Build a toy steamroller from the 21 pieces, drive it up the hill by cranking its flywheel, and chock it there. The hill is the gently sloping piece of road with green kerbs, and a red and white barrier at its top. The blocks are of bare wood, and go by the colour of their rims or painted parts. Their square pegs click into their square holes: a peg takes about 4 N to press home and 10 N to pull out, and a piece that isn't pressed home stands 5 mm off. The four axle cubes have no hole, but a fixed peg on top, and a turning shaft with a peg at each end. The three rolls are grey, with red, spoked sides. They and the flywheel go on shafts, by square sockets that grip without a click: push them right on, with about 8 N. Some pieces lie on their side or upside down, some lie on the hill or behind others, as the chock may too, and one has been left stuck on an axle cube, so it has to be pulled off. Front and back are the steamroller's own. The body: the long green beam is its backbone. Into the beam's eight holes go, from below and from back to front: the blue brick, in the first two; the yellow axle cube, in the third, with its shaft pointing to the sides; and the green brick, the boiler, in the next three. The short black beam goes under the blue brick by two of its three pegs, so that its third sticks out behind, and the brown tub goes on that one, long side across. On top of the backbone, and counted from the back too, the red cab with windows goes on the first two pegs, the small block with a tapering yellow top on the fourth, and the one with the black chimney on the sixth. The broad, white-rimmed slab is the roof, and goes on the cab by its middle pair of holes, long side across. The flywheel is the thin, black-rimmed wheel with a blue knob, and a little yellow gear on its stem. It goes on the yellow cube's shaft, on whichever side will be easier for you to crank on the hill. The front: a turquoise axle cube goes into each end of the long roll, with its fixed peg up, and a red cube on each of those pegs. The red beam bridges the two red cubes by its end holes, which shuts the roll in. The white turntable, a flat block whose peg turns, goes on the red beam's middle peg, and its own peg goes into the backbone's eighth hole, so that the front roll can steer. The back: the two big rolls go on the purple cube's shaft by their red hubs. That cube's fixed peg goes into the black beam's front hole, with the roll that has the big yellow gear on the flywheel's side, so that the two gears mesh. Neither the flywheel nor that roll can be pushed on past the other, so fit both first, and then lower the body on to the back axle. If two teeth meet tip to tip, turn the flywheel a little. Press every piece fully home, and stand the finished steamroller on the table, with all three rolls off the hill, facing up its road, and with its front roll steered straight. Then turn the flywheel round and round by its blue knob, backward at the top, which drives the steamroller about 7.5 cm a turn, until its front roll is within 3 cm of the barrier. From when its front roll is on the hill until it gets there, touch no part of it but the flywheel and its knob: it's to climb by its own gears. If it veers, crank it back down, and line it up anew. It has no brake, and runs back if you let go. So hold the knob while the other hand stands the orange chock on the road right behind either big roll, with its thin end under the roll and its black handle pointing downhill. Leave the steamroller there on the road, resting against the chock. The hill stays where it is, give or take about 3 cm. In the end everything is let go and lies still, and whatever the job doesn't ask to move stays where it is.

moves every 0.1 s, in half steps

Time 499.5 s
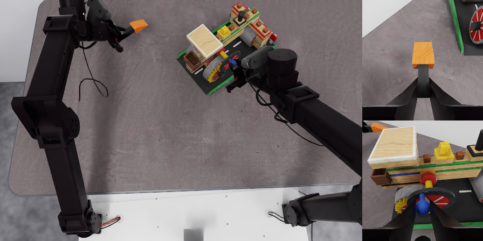C573 R538656348450552570581499558019 L455663380561564546560500420014

R497506499
R497504499
R500504500
hold
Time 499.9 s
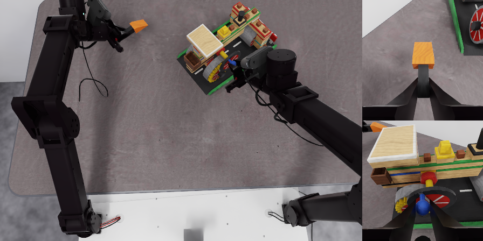C573 R538656348450552570581500558019 L455663380561564546560500420014

hold
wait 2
L525512492
L549524482499500503490
L578536468
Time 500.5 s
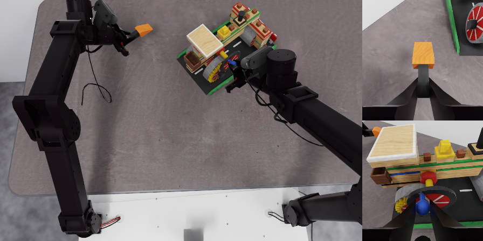C573 R538657348450552569581500558019 L461667377562565545559499420014

L589542458501496502490
L580544448503494501490
L574542442503494501490
L564536435504494500490
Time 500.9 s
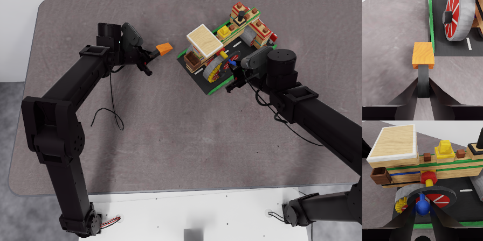C573 R538656348450552569581500558019 L478676364561566544560498420014

L559536428504492500490
L555536439506492498490
L553536455506494498490
L539532491506494498490
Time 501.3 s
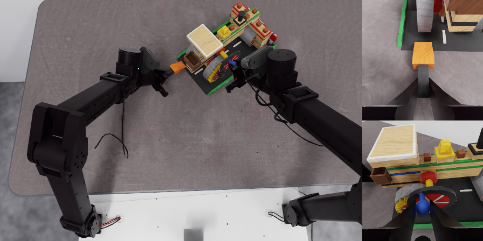C573 R538656348450552569581500558019 L489684352561565546561499421014

L531524518504496500490
L513516523
L500508511
L496502506
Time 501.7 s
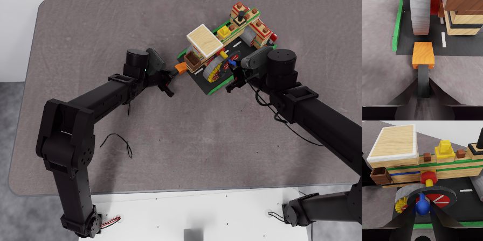C573 R538656348450552569581500558019 L492686353561565547561500421014

L496502506
L496502506
L496502506
L497502503
hold
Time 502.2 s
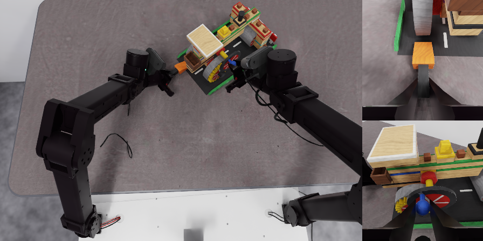C573 R538656348450552569581500558019 L492686354560564548562500422014

hold
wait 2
L511506506
L522510511499500503490
L520510507
